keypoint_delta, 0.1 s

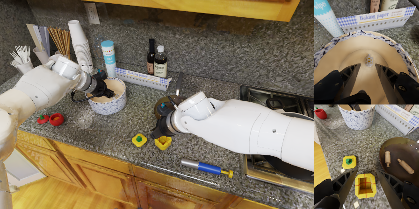R 7 591 433, -35 83 44, 79 0 61, 47. L -235 617 660, 33 81 48, 82 0 -57, 39. Camera 668, 0 72 69, 100 0 0

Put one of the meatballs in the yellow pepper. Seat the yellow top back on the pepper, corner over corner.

R530496506503501506515500504 L500493500504500497497500502
